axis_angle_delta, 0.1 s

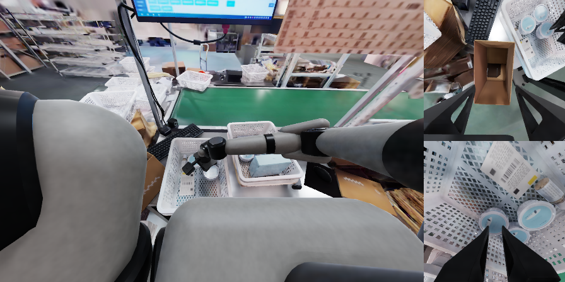R 378 86 141, 0 1 -100, 77 64 1, 24. L 310 438 348, 30 -15 -94, -44 -90 1, 77. Base. Camera 64 62 677, 69 -1 -73, 0 -100 2

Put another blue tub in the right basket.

right rotation: 0.85 -0.46 0.24 0.1; gripper: 1.8
left gripper: 7.8
base: 0.0 0.0 0.0
